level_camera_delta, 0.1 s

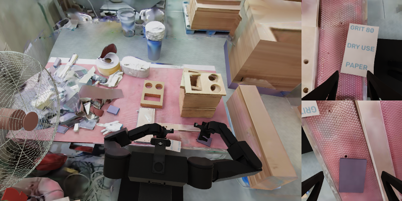R 422 1184 511, -20 97 13, 36 -5 93, 95. L 144 1189 477, 51 86 -2, -3 0 -100, 47. Camera 1282, 2 82 57, 100 -3 0

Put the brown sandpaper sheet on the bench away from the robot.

R537508489497505499501 L520503470500509501501
